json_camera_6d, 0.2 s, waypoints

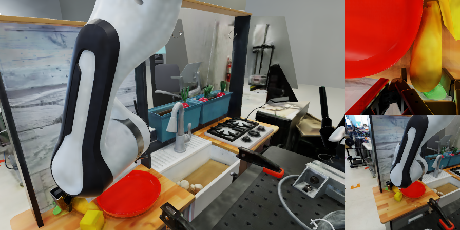R -255 232 534, -30 83 48, -49 29 -82, 51. Camera 416, 0 -94 -34
{"arm": {"position": [-0.255, 0.232, 0.534], "rotation": [0.816, 0.480, -0.321, -0.495, 0.294, -0.818], "gripper": 0.051}}

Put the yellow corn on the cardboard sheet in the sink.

{"arm": {"position": [-0.255, 0.232, 0.534], "rotation": [0.816, 0.481, -0.322, -0.496, 0.294, -0.817], "gripper": 0.047}}
